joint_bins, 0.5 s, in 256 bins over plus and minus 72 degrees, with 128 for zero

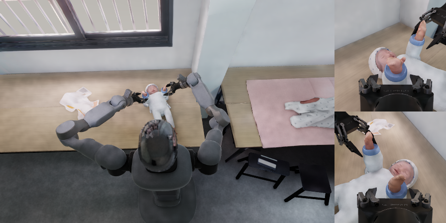R joints -9 69 -21 54 13 -21 -66, 644 -7 163, 14 73 -66, 98 -19 0, 78. L joints -2 -26 61 -99 -78 26 0, 593 157 170, 58 -48 -66, -64 -77 0, 78. Camera -182 -37 1406, 46 1 -89, -2 -100 -2

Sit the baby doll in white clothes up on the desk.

128 128 128 127 128 129 128 200 128 128 128 128 128 127 128 201
